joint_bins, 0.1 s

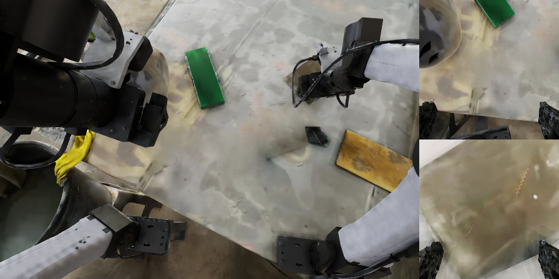R joints -4 114 72 -26 -6 -15, 441 -241 18, 38 7 -92, 22 -98 1, 88. L joints -26 63 82 -84 -4 -10, 200 151 270, 41 -10 -91, -25 -97 -1, 93. Camera 53 0 552, 36 9 -93, 11 -99 -6

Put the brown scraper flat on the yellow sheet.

128 128 129 127 128 127 238 128 128 128 128 128 128 255
